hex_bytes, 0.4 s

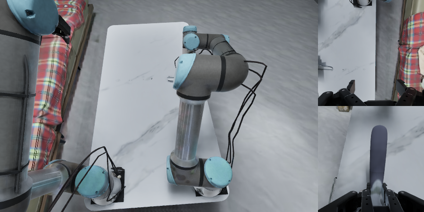R 170 882 718, 3 89 -46, -100 0 -7, 25. L -351 393 493, -2 96 29, -100 0 -7, 88. Camera 961, -1 85 52, 100 1 0

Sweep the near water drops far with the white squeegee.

84C8028E6801641800FE8800800800800800800000
